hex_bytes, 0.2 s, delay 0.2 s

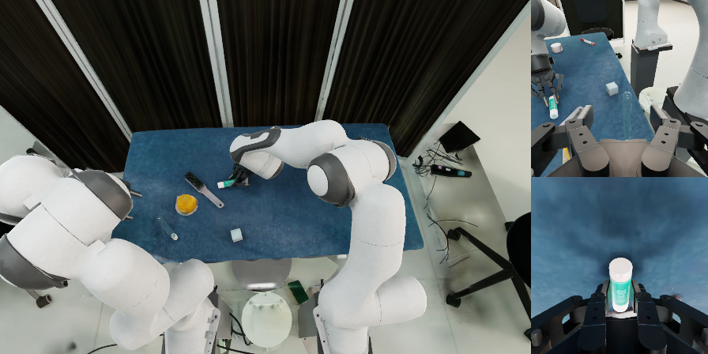R -122 1130 583, -56 82 -13, 23 0 -97, 23. L -407 907 376, 86 48 -15, -19 3 -98, 65. Camera 1160, 1 88 47, 100 -1 0

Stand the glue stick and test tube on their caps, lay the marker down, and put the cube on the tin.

99995B6BB6FA950A91FFC88B74DA497146599DC3C8
